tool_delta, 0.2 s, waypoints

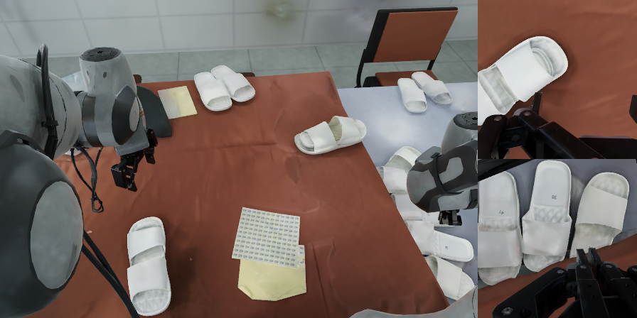R 526 762 461, 25 97 -5, -18 0 -98, 7. L -239 666 525, 0 100 0, 33 0 94, 87. Camera 860, 0 75 66, 100 0 0

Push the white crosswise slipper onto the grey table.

R498506510499493501501 L500500500500500500501
